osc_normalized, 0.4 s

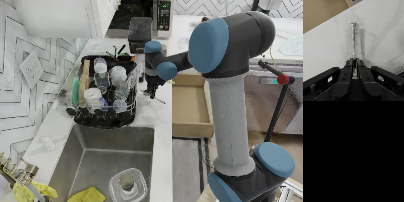R 602 -106 45, 1 0 -100, -21 98 0, 6. Camera 48 516 814, 48 -53 -70, -74 -67 0

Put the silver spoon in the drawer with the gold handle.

[-0.416, -0.477, 0.072, -0.005, -0.003, 0.322, 0.99]
